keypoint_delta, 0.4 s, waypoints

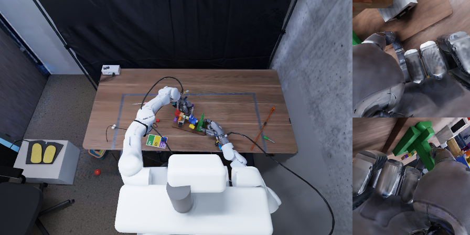R 142 1262 626, -82 48 32, -36 0 -93, 15, tips -48 -153 236, -46 -176 237, -25 -147 137, -3 -149 133, 15 -155 126. L 61 1297 704, 0 74 -67, 15 66 73, 0, tips -60 166 218, -65 171 223, -35 153 129, -16 156 127, 5 164 120. Camera 1321, -2 88 48, 100 2 0

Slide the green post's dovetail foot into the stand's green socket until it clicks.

R500500500505500515494500485t496507502i498495502 L500503497498498500498498500t500500500i500500500r500500500
